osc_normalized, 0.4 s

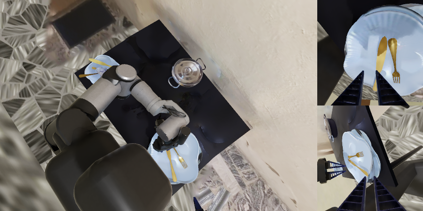R 172 -269 130, 36 66 -65, -31 -58 -76, 18. L 203 -10 105, -25 -13 -96, 91 -38 -18, 27. Camera 164 -13 1098, 15 19 -97, 78 -62 0

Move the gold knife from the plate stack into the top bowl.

[0.000, 0.000, 0.000, 0.000, 0.000, 0.000, 0.64, -0.005, -0.170, -0.024, -0.033, 0.016, -0.024, 0.50]
